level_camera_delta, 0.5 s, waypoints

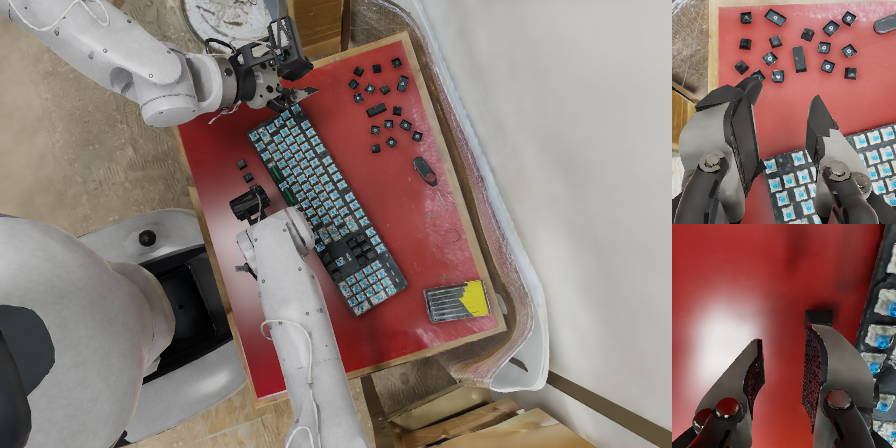R -94 1029 25, -3 100 -2, 86 4 51, 22. L -47 855 302, 79 57 23, 28 -1 -96, 23. Camera 1068, 0 100 7, 100 0 0

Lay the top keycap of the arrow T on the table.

R516484519502500497501 L500499500500500500499
